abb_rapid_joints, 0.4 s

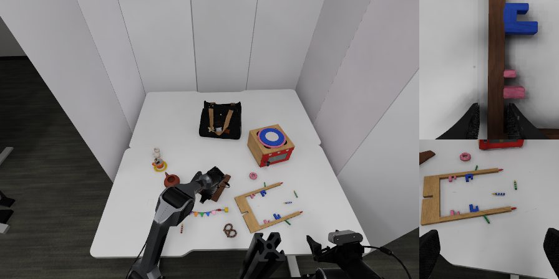R joints -2 3 -28 5 66 -8, 105 -284 234, 80 12 -59, 16 -99 1, 94. L joints -36 126 -89 20 58 -107, 380 114 16, 13 22 -97, 87 -49 0, 24. Camera -129 78 961, 68 1 -73, 0 -100 -2
T_ROB_R: MoveAbsJ [-2.5,2.8,-28.4,5.3,65.5,-8.4], vmax, fine, tool0;
T_ROB_R: g_MoveTo 94.4;
T_ROB_L: MoveAbsJ [-36.1,126.1,-89.3,19.8,57.8,-107.4], vmax, fine, tool0;
T_ROB_L: g_MoveTo 24.2;

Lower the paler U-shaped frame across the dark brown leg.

T_ROB_R: MoveAbsJ [-1.0,24.4,-33.3,7.1,61.5,11.9], vmax, fine, tool0;
T_ROB_R: g_MoveTo 72.6;
T_ROB_L: MoveAbsJ [-37.0,124.4,-90.7,19.2,61.2,-106.7], vmax, fine, tool0;
T_ROB_L: g_MoveTo 24.0;
